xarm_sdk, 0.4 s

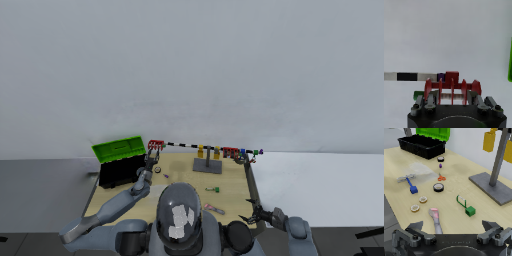R 184 -321 202, 47 67 -57, 82 -58 0, 103. L 562 244 290, 99 -12 1, 12 99 -1, 50. Camera -111 -51 1242, 68 2 -74, 0 -100 -3
right.set_servo_cartesian([184.0, -321.5, 202.0, 179.7, -55.1, 55.1])
right.set_gripper_position(850)
left.set_servo_cartesian([562.0, 244.0, 289.9, -69.0, 89.2, -76.2])
left.set_gripper_position(409)

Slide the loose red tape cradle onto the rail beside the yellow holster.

right.set_servo_cartesian([184.1, -321.5, 202.0, 179.7, -55.1, 55.0])
left.set_servo_cartesian([560.8, 233.9, 290.9, -66.9, 89.2, -74.2])
left.set_gripper_position(63)
